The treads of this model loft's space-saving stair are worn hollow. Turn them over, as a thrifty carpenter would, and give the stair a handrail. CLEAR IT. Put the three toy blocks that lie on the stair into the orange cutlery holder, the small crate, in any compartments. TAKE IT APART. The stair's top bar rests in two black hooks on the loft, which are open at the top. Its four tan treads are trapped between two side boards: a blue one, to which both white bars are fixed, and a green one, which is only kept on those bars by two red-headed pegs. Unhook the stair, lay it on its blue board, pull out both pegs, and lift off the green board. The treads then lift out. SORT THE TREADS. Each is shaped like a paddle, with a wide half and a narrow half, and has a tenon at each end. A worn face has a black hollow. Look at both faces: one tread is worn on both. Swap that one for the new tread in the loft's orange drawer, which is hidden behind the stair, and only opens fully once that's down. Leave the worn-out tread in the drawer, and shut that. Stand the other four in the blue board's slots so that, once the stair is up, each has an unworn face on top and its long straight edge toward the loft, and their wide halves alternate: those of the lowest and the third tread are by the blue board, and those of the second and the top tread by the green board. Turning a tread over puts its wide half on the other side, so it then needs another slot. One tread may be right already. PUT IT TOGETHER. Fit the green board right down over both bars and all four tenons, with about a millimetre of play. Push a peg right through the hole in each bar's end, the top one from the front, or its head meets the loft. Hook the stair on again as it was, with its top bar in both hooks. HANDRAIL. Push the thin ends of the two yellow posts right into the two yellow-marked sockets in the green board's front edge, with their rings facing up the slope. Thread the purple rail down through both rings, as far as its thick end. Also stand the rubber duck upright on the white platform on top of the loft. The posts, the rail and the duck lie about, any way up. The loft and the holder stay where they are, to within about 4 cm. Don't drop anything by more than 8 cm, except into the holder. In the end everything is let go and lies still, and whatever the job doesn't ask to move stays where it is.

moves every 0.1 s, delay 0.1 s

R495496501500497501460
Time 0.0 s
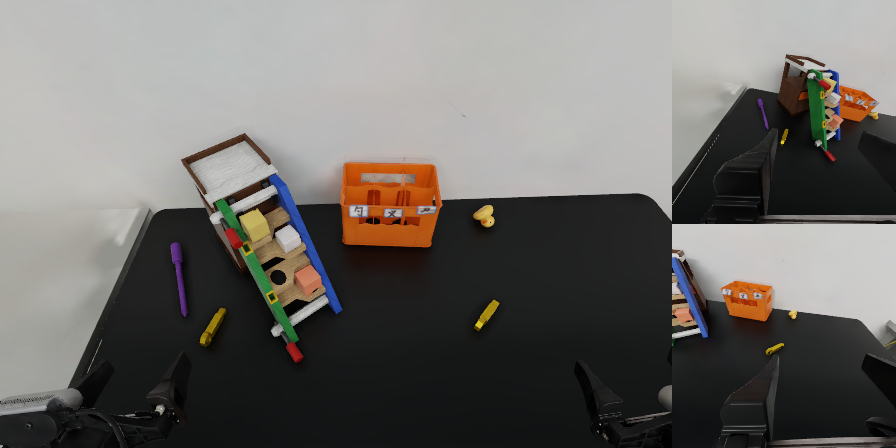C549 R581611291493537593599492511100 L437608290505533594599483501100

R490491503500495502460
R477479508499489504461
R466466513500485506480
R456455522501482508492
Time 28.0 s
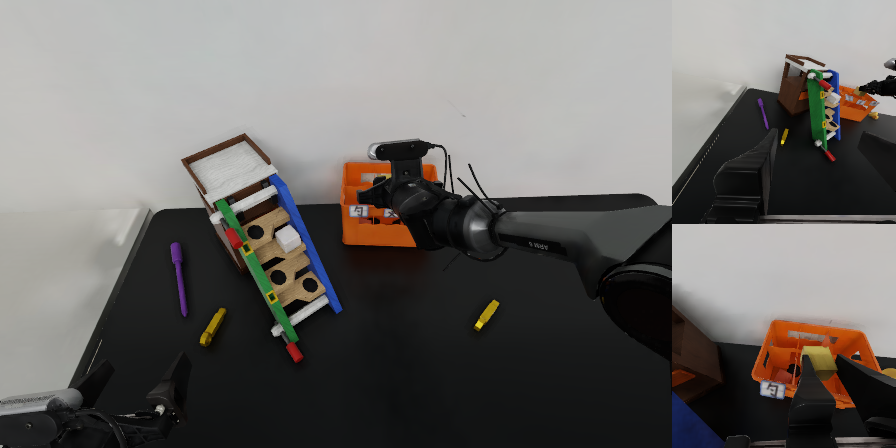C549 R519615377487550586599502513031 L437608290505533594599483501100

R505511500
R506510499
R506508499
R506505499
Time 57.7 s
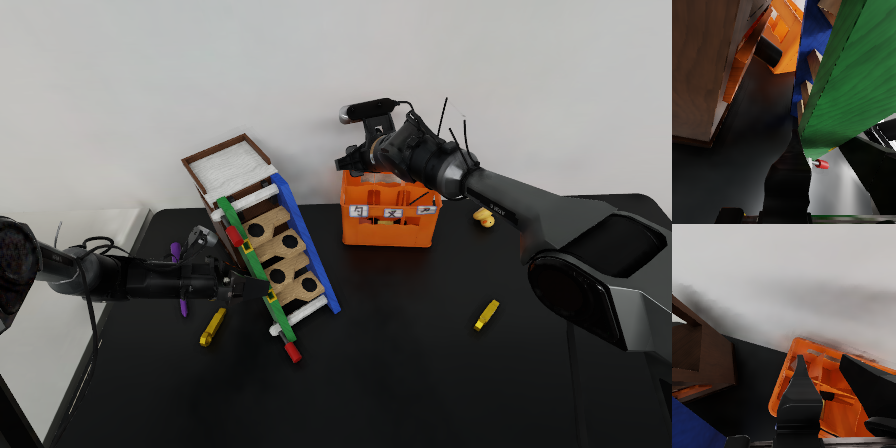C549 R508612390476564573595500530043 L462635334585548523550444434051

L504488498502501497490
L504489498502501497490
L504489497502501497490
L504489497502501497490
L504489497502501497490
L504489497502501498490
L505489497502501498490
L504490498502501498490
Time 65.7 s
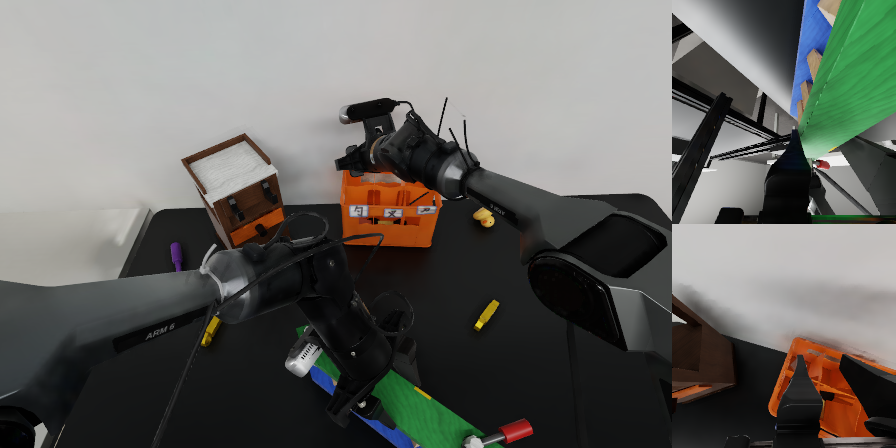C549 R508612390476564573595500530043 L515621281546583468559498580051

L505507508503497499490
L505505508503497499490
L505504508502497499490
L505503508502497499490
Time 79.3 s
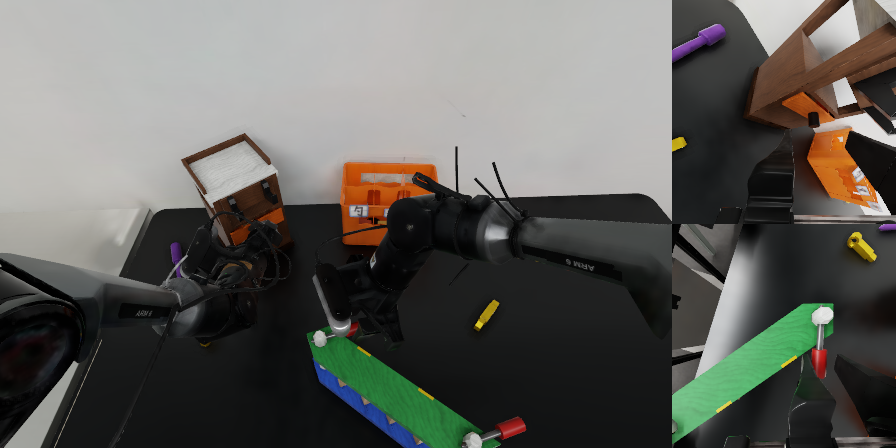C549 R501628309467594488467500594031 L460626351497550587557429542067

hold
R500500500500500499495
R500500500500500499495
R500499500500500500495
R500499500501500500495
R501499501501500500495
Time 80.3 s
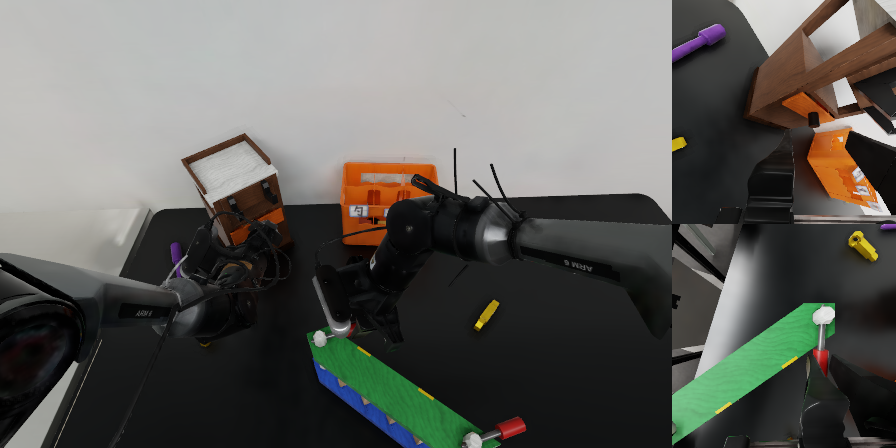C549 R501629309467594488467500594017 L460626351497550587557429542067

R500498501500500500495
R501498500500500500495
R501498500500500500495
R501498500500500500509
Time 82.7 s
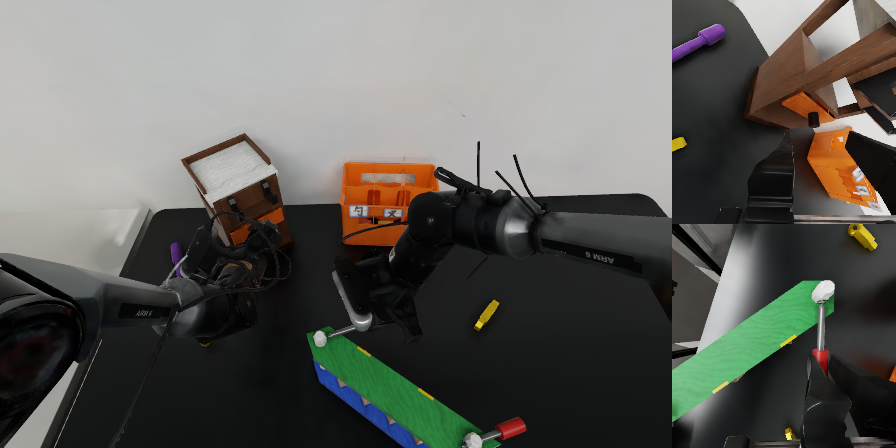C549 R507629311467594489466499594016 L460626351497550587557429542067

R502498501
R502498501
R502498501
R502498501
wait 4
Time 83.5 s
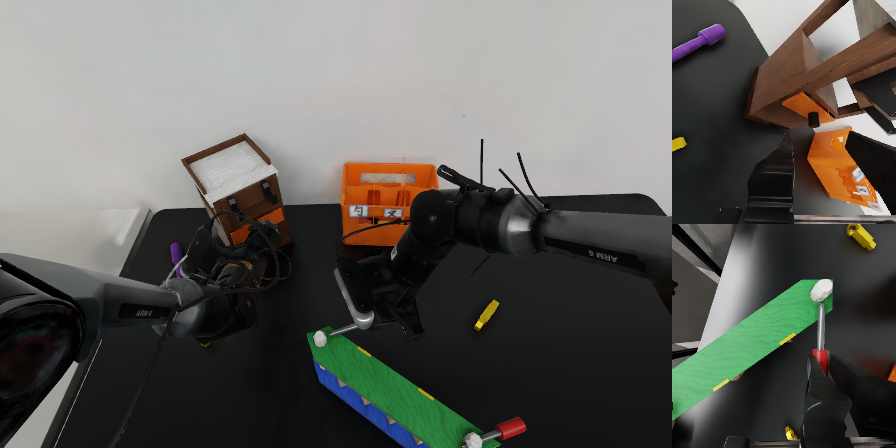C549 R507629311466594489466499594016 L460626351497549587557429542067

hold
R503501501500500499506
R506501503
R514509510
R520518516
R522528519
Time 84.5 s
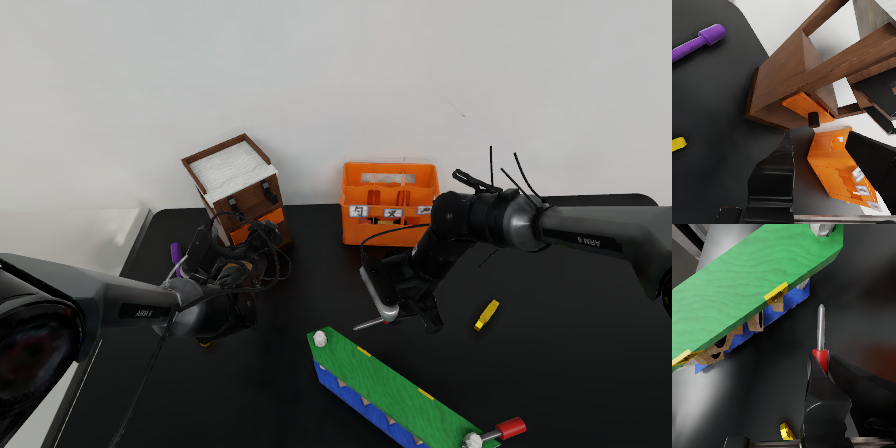C549 R517639318468594488466501594016 L460626351497549587557429542067

R511529513
R508523510
R506520507501500499500
R504518505
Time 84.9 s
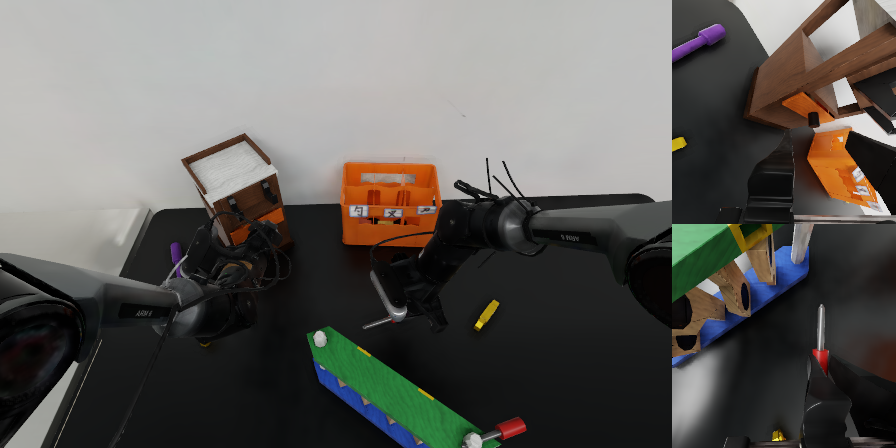C549 R521647322468594489466499594016 L460626351497549587557429542067

R503517504
R502514502
R502513502
R501513502
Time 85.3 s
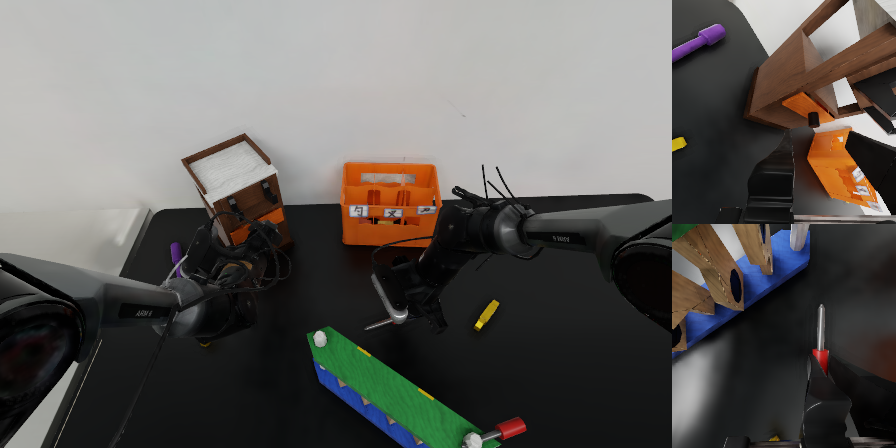C549 R521650323468594489466499594016 L460626351497549587557429542067

R501514502
R501513501
R501512501
R501509501
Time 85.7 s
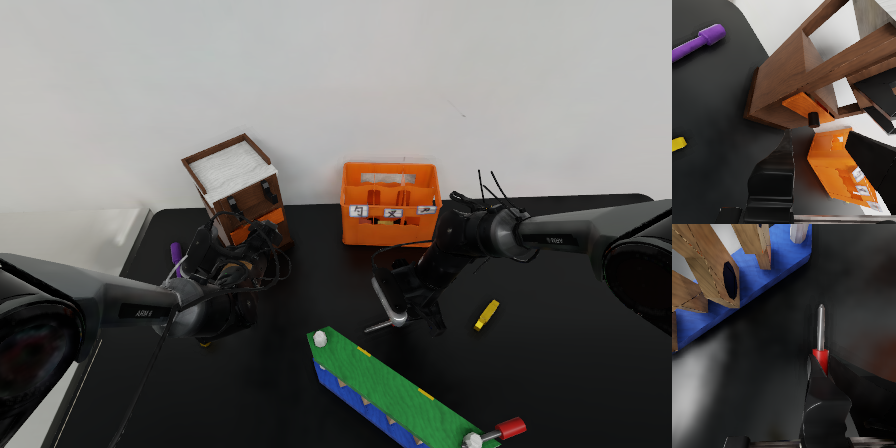C549 R521653324468594489466499594016 L460626351497549587557429542067

R501507501
R501506501
R501506501
R501506501
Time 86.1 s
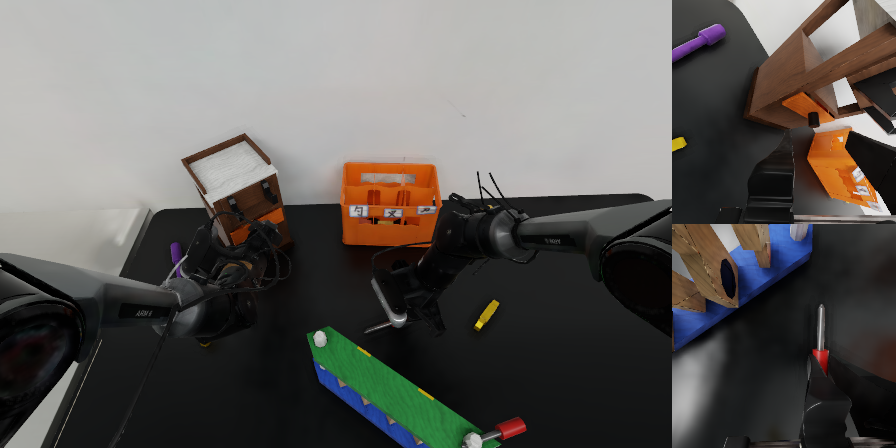C549 R521653324468594489466499594016 L460626351497549587557429542067

R501505500
R501503500
hold
hold
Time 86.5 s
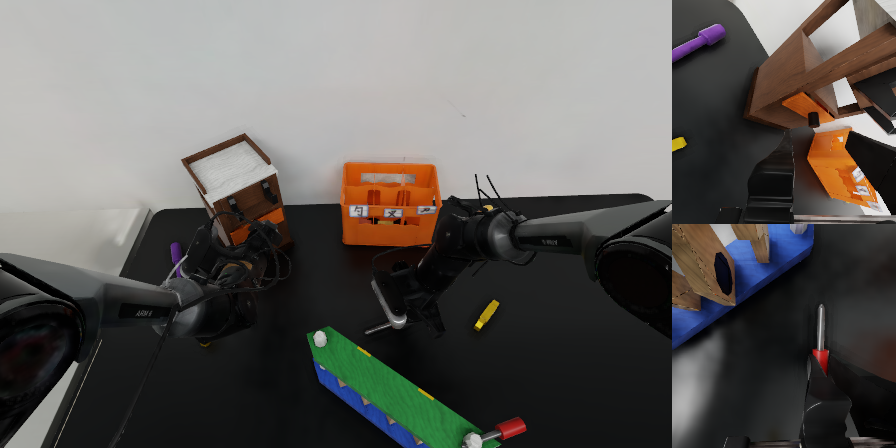C549 R522655324468594490466499594016 L460626351497549587557429542067

hold
R500500500500500499514
R500500500500500500514
R500500500500500500509
hold
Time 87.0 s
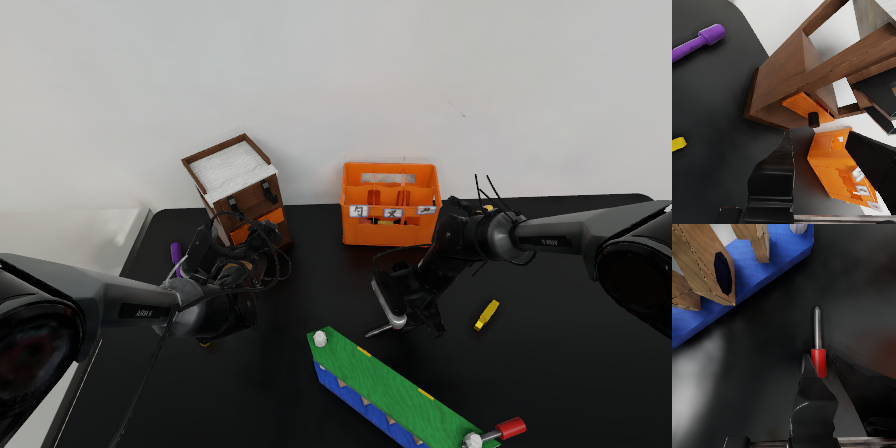C549 R522655324468594490466499594029 L460626351497549587557429542067

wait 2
R501495500
R501491500
R503479498
R505468496
R509457485499499498500
R512453475499498497500
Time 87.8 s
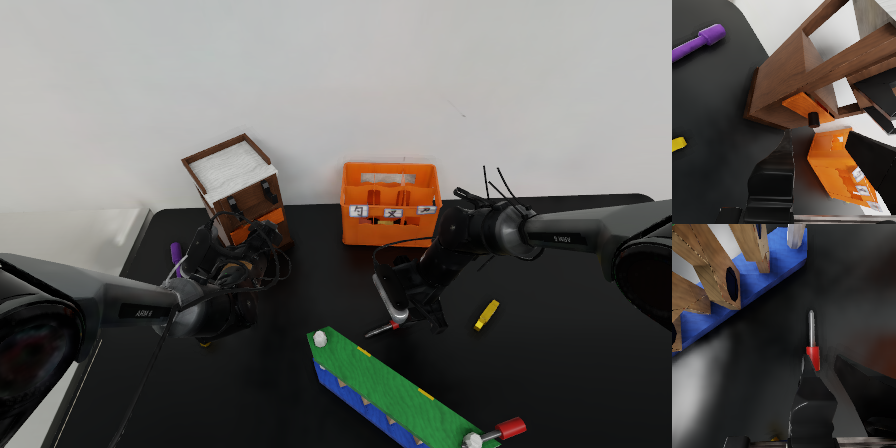C549 R522648324467594491467498594029 L460626351497549587557429542067

R517452462498498496500
R518453455499498496500
R521456449499498495500
R523459447499498495500
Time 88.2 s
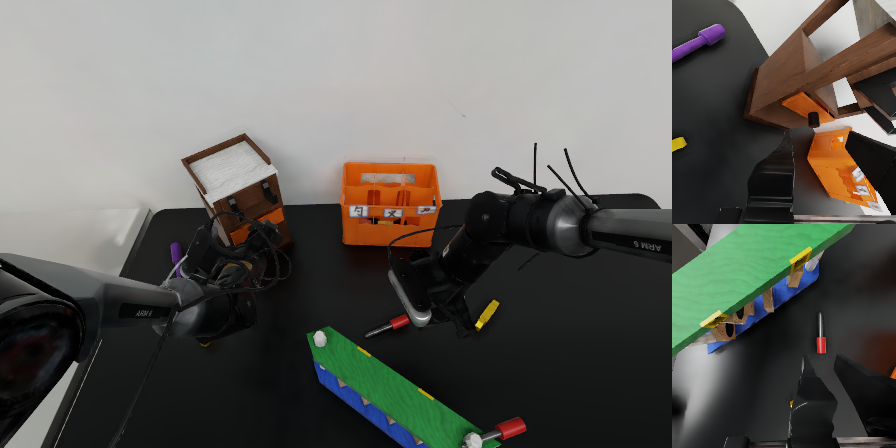C549 R527633314470595491466499594029 L460626351497549587557429542067

R524467452500498495500
R523474457500498495500
R522479461500499495500
R523482462500499495500
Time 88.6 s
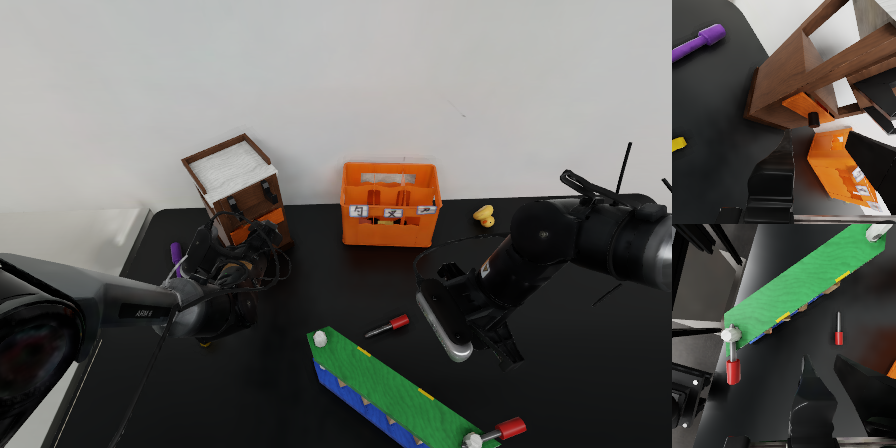C549 R534622299473596491465499594029 L460626351497549587557429542067

R525485462500500494500
R526487462501500494500
R526491464501500495500
R524494468501500495500
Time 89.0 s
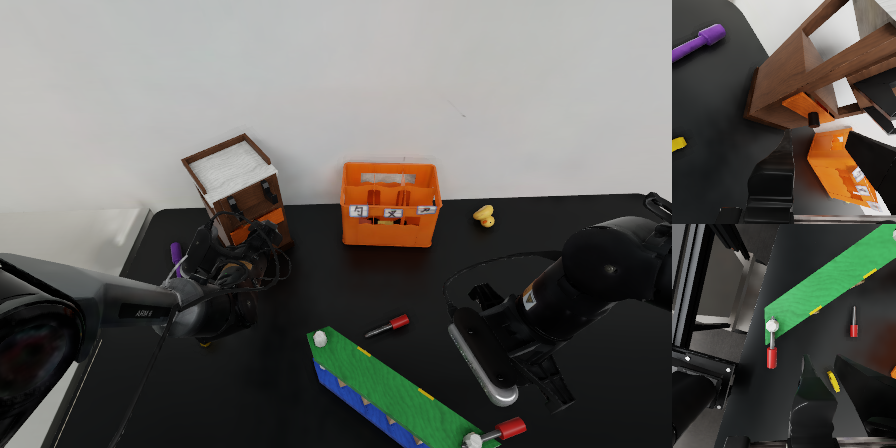C549 R542617288477597492466499594029 L460626351497549587557429542067

R520497473501500496500
R517498478501500496500
R513503483500500496500
R510506487500500497500
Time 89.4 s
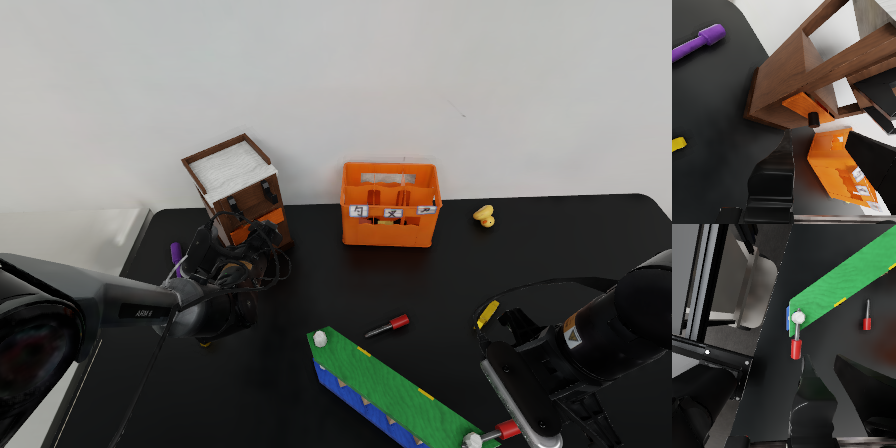C549 R547616280480598494467499594029 L460626351497549587557429542067

R507507491
R506507493
R504506495
R502506498
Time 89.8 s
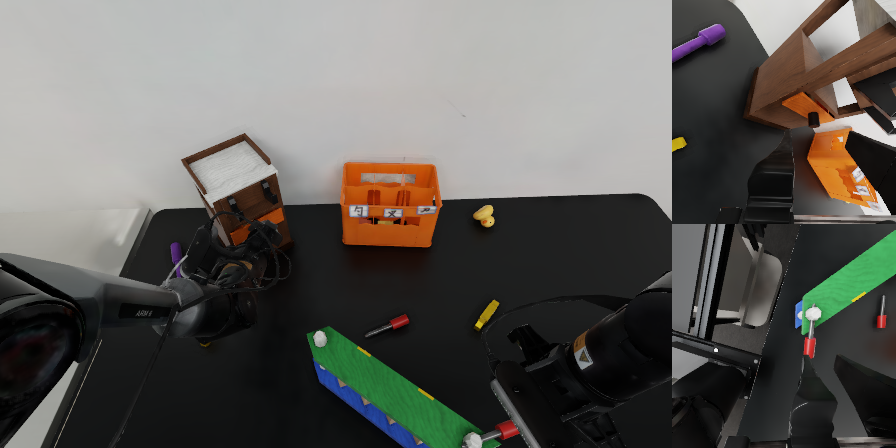C549 R550618276482598492467502594029 L460626351497549587557429542067

R500506500
R499506501
R500504501
R500502501
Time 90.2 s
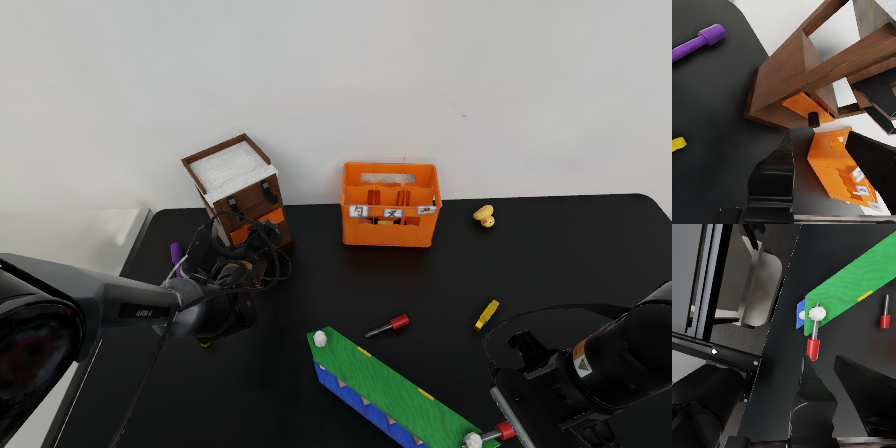C549 R550620275482598493467501594029 L460626351497549587557429542067

hold
hold
R500504501501499498500
R500507501
R499512501
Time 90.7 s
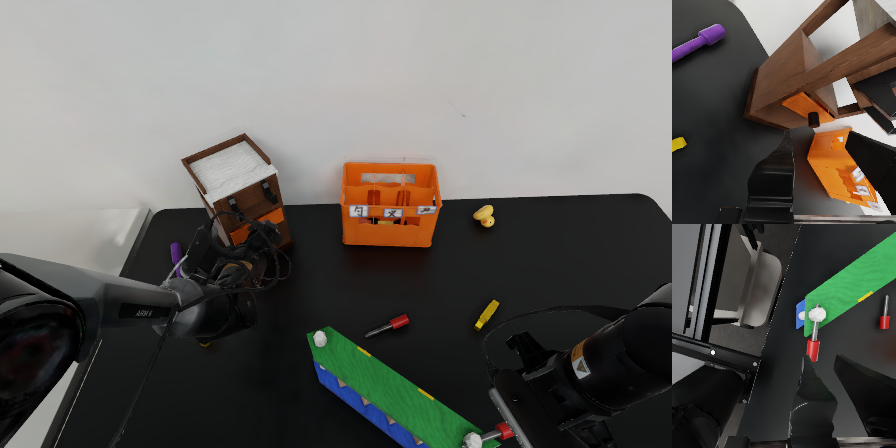C549 R550621275482598493467501594029 L460626351497549587557429542067

R499514501
R498513501
R499511501
R499510501
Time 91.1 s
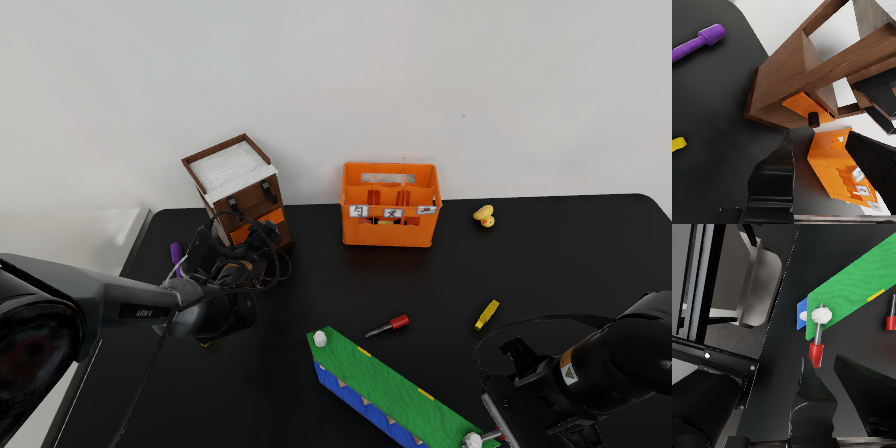C549 R549625275483598493466501594029 L460626351497549587557429542067

R499510500
R499509500
R499507500
R499506500
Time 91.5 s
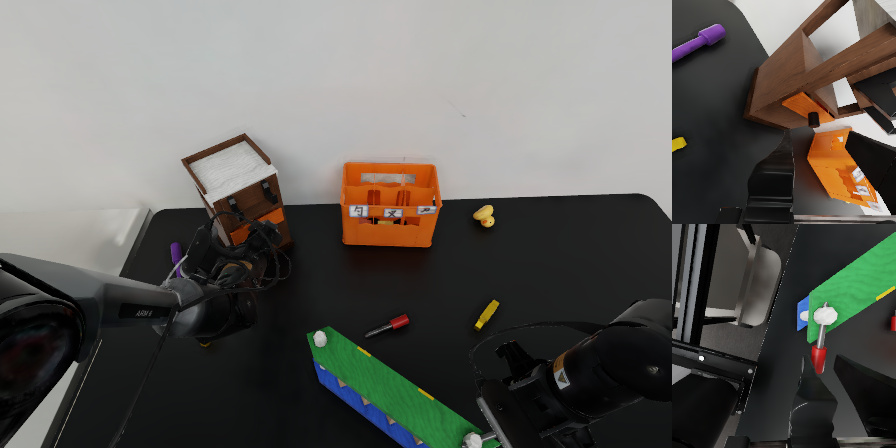C549 R549627275483598494466500594029 L460626351497549587557429542067

R499504500
R499503500
hold
hold
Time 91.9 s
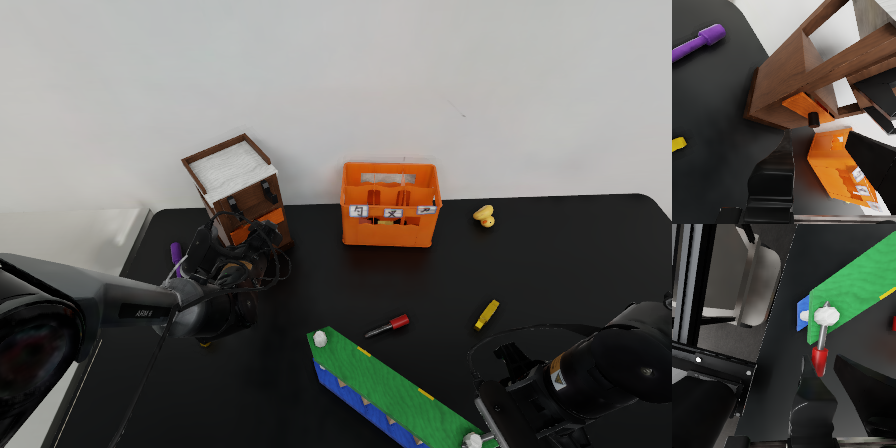C549 R549629276483598494467500594029 L460626351497549587557429542067

hold
hold
R500501499500500499495
R500500499501500499495
R500500500501500500495
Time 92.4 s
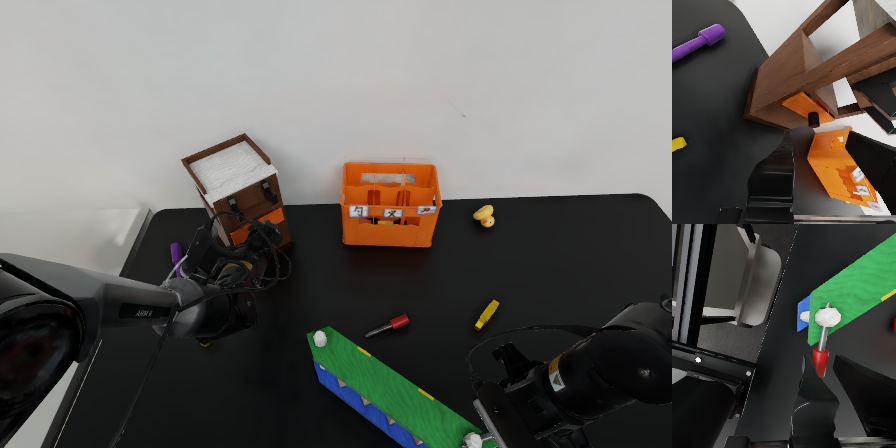C549 R549629275484598494466500594026 L460626351497549587557429542067

R501500501501500500495
R501499501501500500495
R501499501501500500495
R501499501501500500495
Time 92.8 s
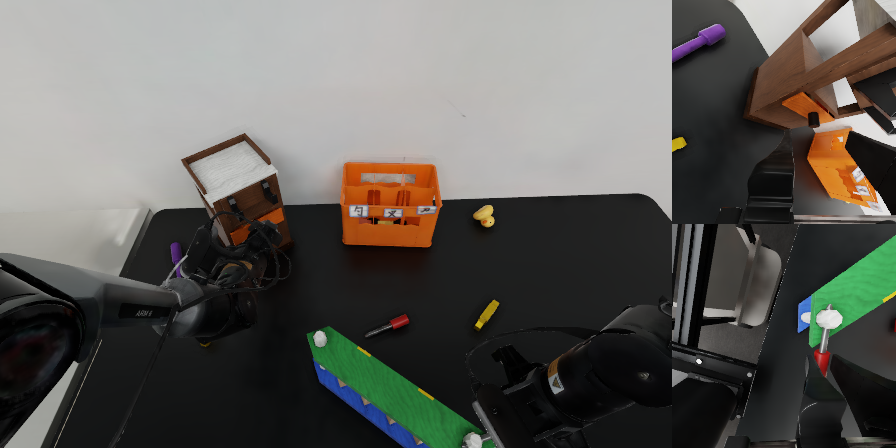C549 R548629275484598494466501594019 L460626351497549587557429542067

R501499501501500500495
R501499501501500499495
R502499500500500499495
R502499500500499499495
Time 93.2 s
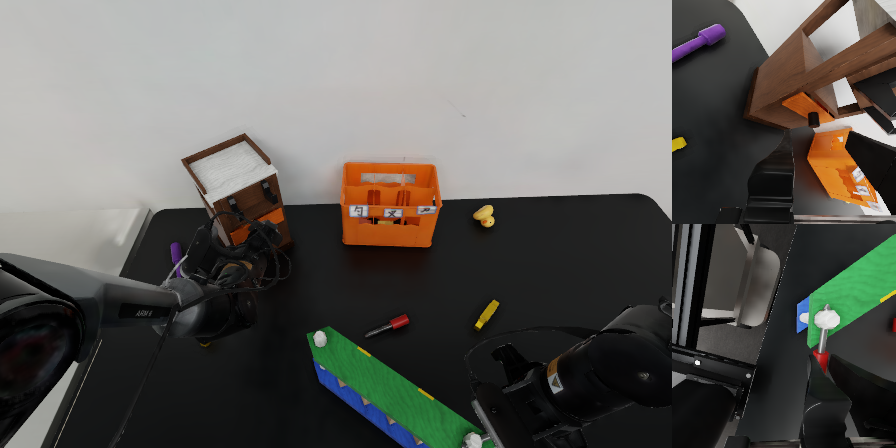C549 R548629275483598494467500594016 L460626351497549587557429542067

R502499500500499499509
hold
hold
hold
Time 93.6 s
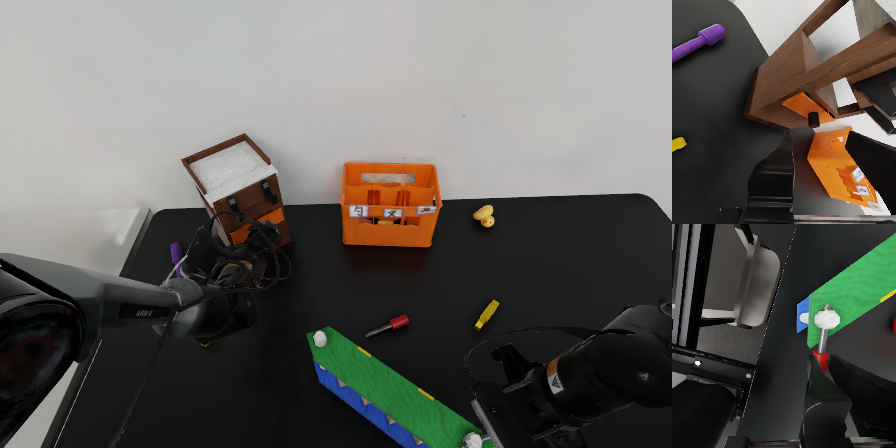C549 R548629275483598494467500594016 L460626351497549587557429542067

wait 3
R502499501
R503499502
R506499502
R509499503
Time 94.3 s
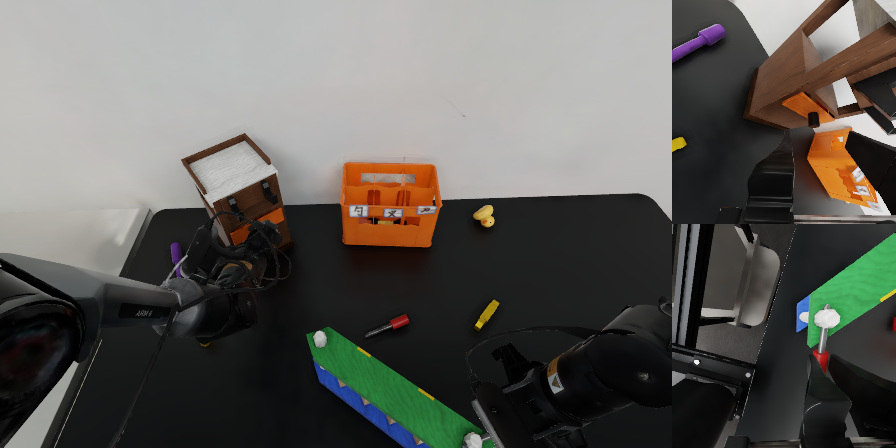C549 R548629276484598495467500594016 L460626351497549587557429542067

R512499504
R512499503
R510500502
R509500501
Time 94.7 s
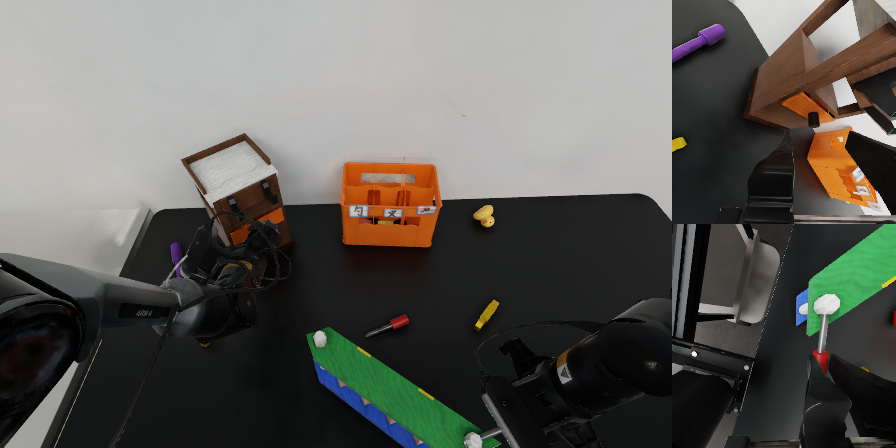C549 R552629277484599495466500594016 L460626351497549587557429542067

R508500501
R508500501
R507500500
R506500499
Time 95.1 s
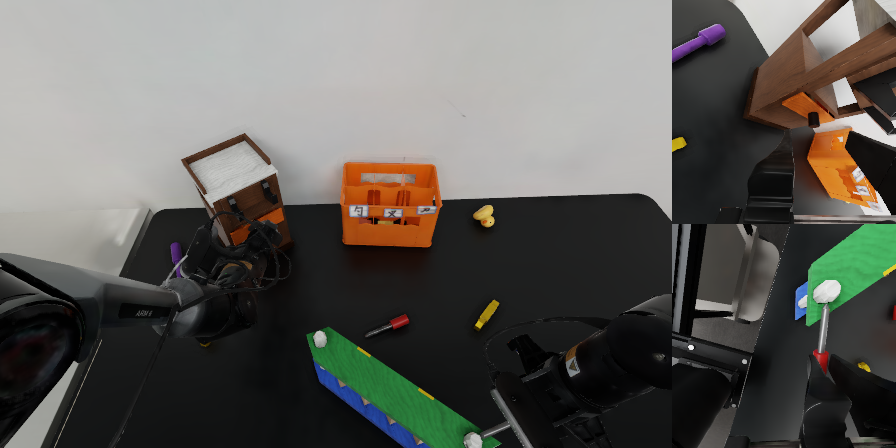C549 R554629279485599495466499594016 L460626351497549587557429542067

R503500498
R501500497
R500500497
R500500497
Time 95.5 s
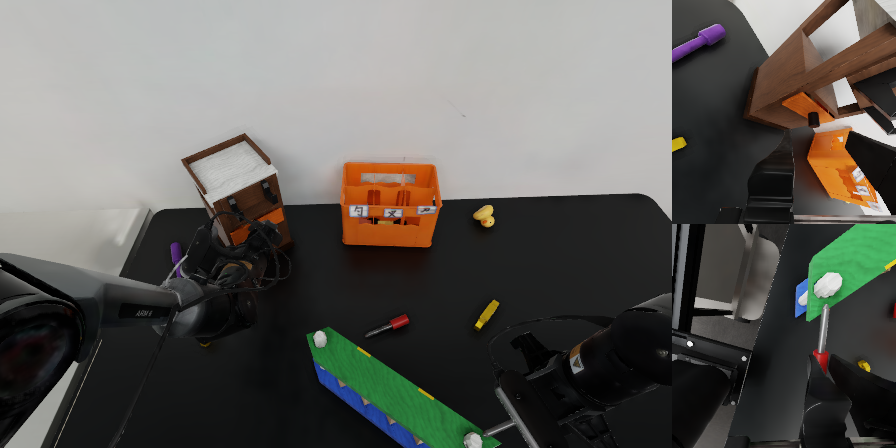C549 R555629279485599495466499594016 L460626351497549587557429542067

R500500497
R500500497
R500500497
R500500498
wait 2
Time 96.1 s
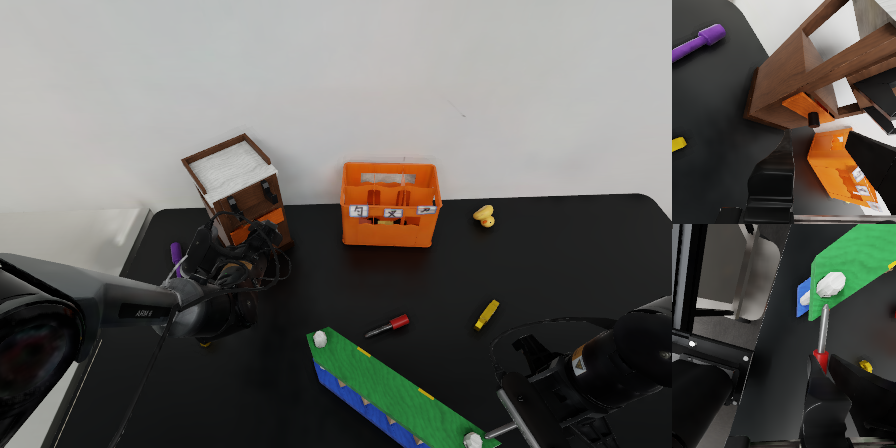C549 R556629278485599495466499594016 L460626351497549587557429542067

hold
R502500501500501501506
R505500503
R509504514500504500500
R511509524500507500500
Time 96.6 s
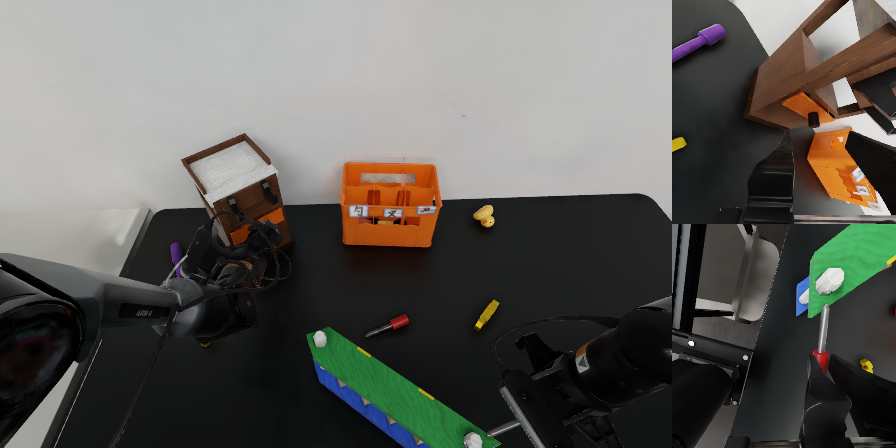C549 R557629279484599495467499594016 L460626351497549587557429542067

R511517532500510500500
R509520540501512501500
R507520543503512501500
R509522542504512500500
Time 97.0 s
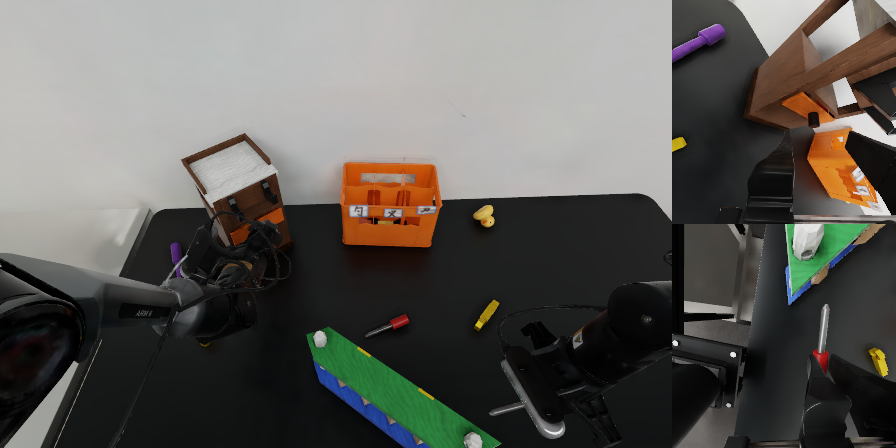C549 R561635286484598493478504597016 L460626351497549587557429542067

R512525540504512499500
R513525538503512499500
R513524534503510499500
R512521530503509499500
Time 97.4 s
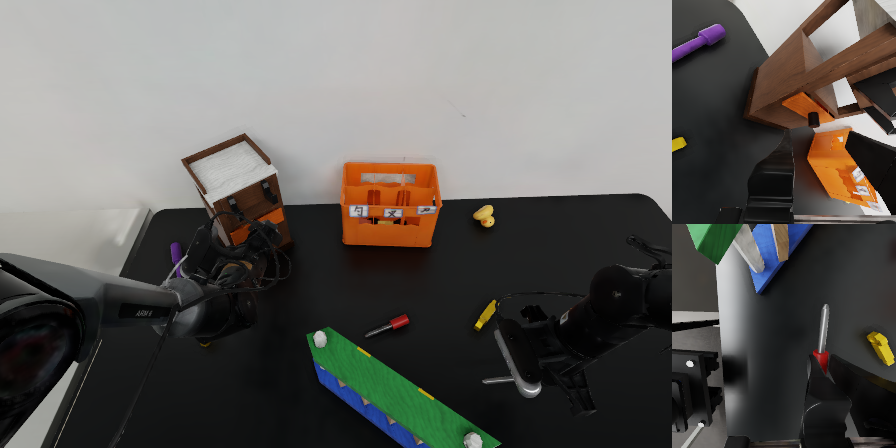C549 R565643296484599496491503600016 L460626351497549587557429542067

R510519525503507499500
R508514520503505500500
R505512516503503500500
R503511513503502500500
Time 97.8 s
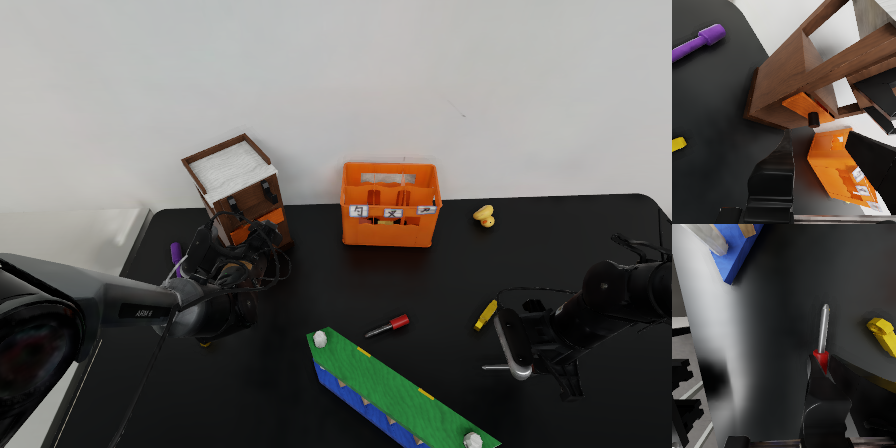C549 R568649301485599497499503600016 L460626351497549587557429542067

R502511512503502499500
R502508511503501499500
R502508509
R501508508
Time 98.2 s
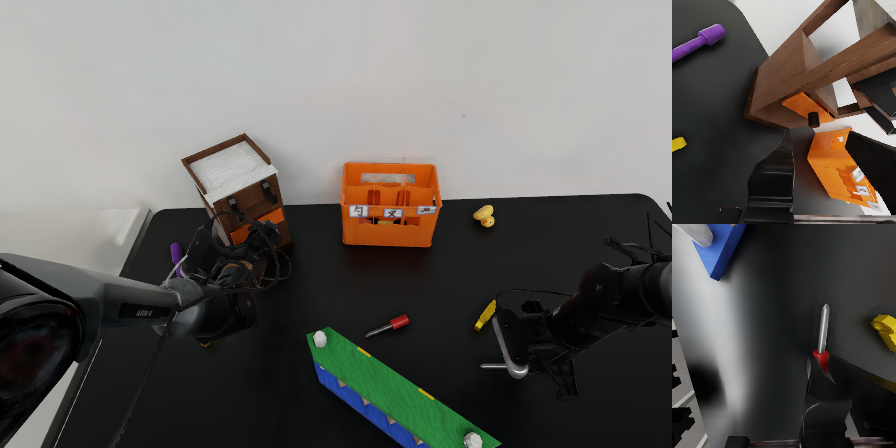C549 R569652303485599498500502600016 L460626351497549587557429542067

R500509507
R500508506
R501507505
R501505504
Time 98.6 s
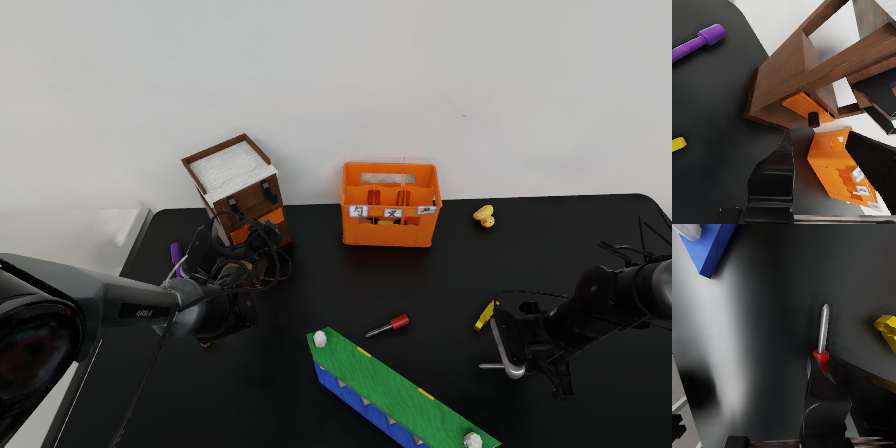C549 R569654303485599499500501600016 L460626351497549587557429542067

R501504504
R501503503
R501503502
R501502503
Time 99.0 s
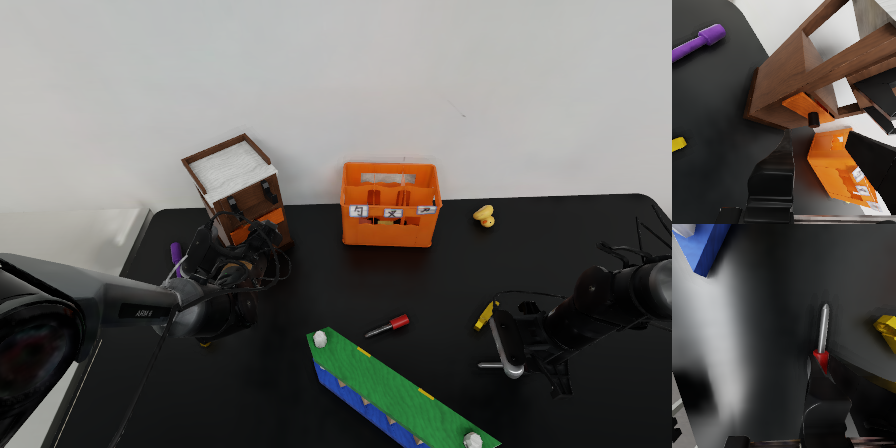C549 R569655304485599499500501600016 L460626351497549587557429542067

R501502502
R501502502
R501502502
R501502503
R501502503
R501502502
R501502503
R501502503
R501502503501501500514
R501502503501501500514
R501502503501500499509
R501503502
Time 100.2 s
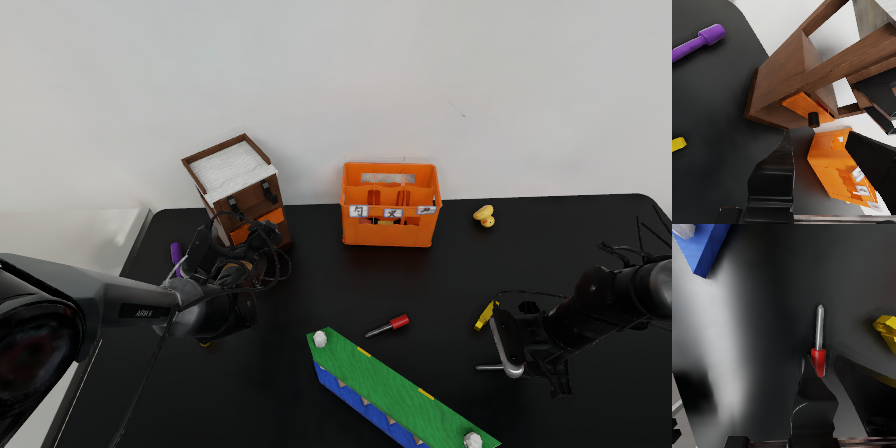C549 R569655304484599499500501600029 L460626351497549587557429542067

R501503502
R501502502
R501498502
R501493501
R498481503500501499500
R495471503
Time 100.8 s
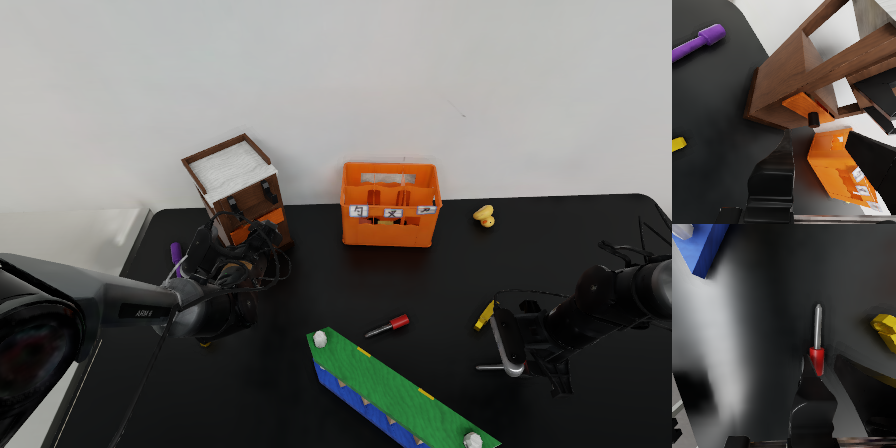C549 R569653304485599500501500600029 L460626351497549587557429542067

R481465504499504500500
R469462506499505500500
R458461504498509500500
R453460502498511499500
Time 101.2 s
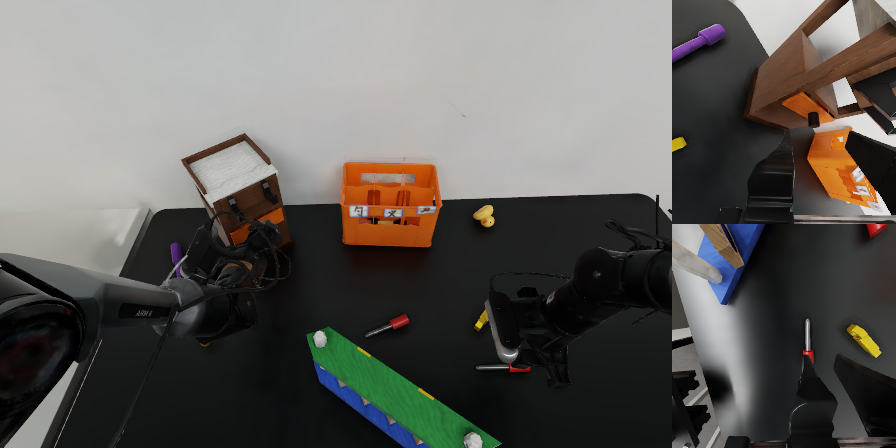C549 R562643304484599499506502600029 L460626351497549587557429542067

R451459497498513498500
R452458493499513498500
R454458489500515497500
R456458486501516497500
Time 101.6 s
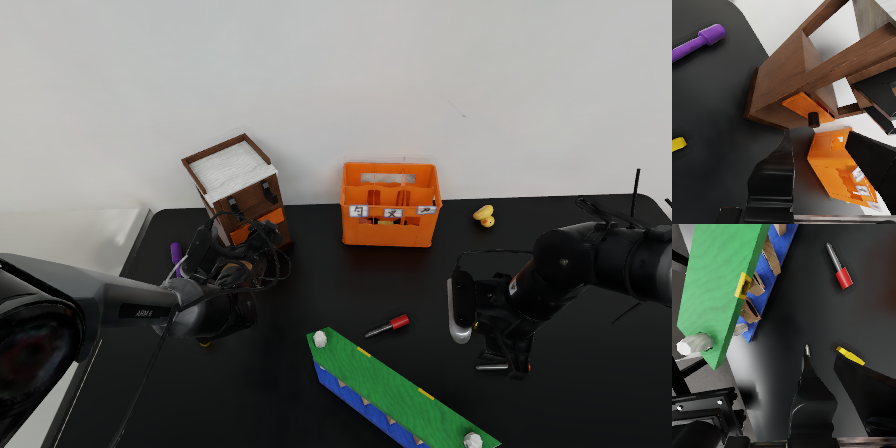C549 R546630302485599498519505598029 L460626351497549587557429542067

R459466485502516498500
R462473485503516499500
R471482489503512499500
R470486489504513500500
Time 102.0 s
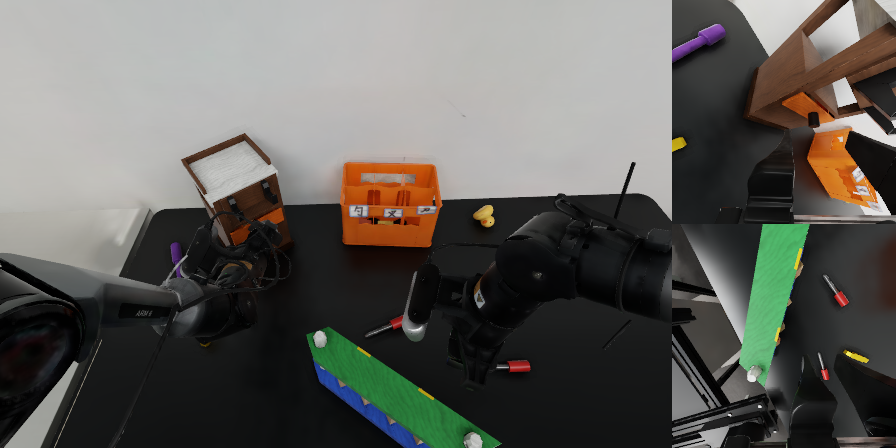C549 R534620296488599500535505593029 L460626351497549587557429542067

R466489487505514501500
R470491490505512502500
R471493490504511503500
R473496490504509503500
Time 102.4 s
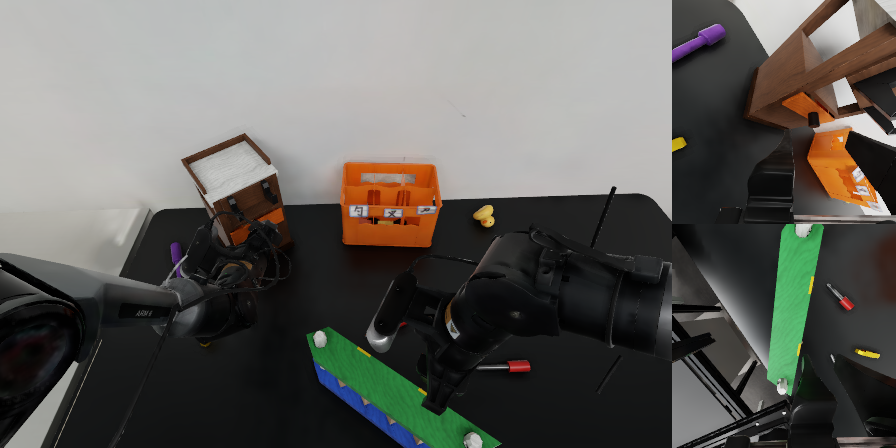C549 R525618290488599503548503588029 L460626351497549587557429542067

R474497490504509502500
R478497494504507502500
R480501499504505503500
R483504501503504503500
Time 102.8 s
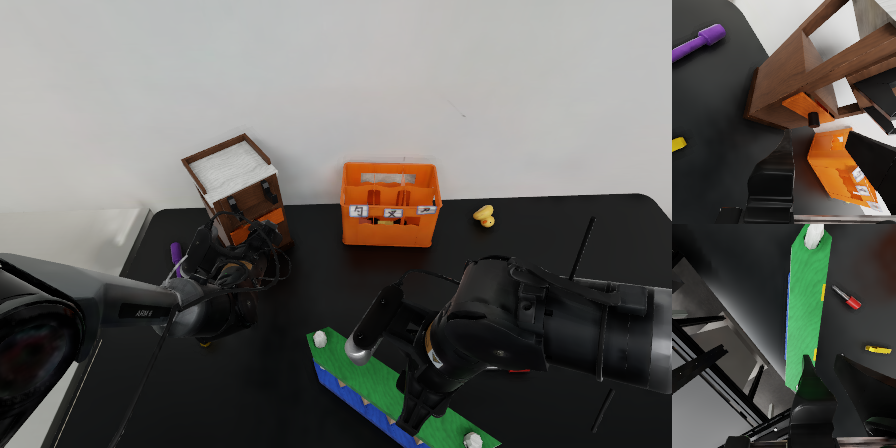C549 R520618285488599506556502583029 L460626351497549587557429542067

R484506502503502503500
R485506502503502503500
R487505502503501502500
R490506502503500502500
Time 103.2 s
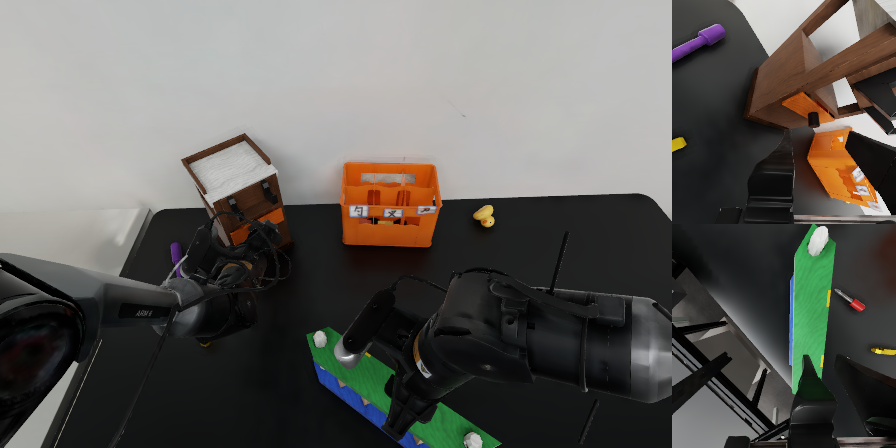C549 R517619285487599507559502581029 L460626351497549587557429542067

R492508503503500501500
R493509504
R494507503
R495504503
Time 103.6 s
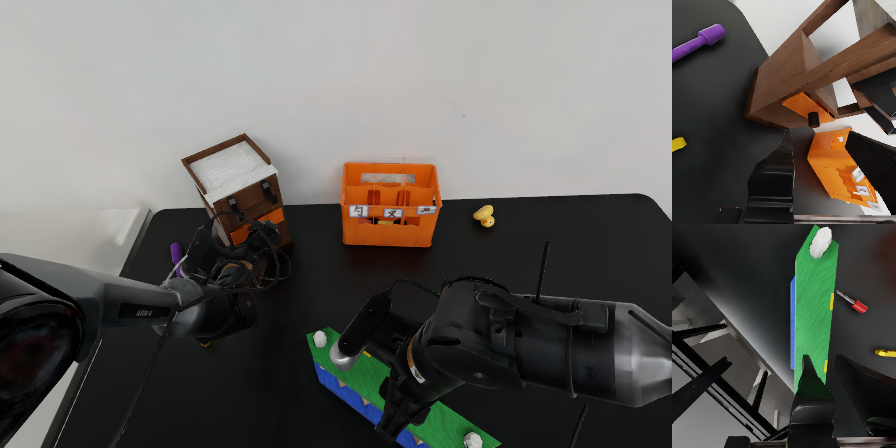C549 R515621285487599508560501580029 L460626351497549587557429542067

R495502502
R495502502
R495502502
R495502502
R496502503
R496502502
R496501502
